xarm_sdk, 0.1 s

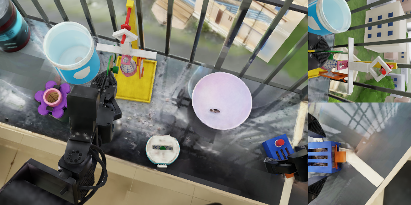R 221 -309 18, 25 4 -97, -13 99 0, 76. L 458 77 182, 82 -29 -49, -35 -93 -4, 3. Camera 174 34 891, 28 -6 -96, -21 -98 0
right.set_servo_cartesian([221.1, -309.1, 18.1, 179.7, 14.4, -172.6])
right.set_gripper_position(625)
left.set_servo_cartesian([458.4, 77.4, 182.2, -175.3, -60.7, -24.9])
left.set_gripper_position(23)

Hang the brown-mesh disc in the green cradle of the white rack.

right.set_servo_cartesian([224.3, -308.5, 13.0, 179.7, 14.6, -172.8])
right.set_gripper_position(624)
left.set_servo_cartesian([464.8, 73.8, 182.3, -175.0, -60.7, -25.2])
left.set_gripper_position(0)
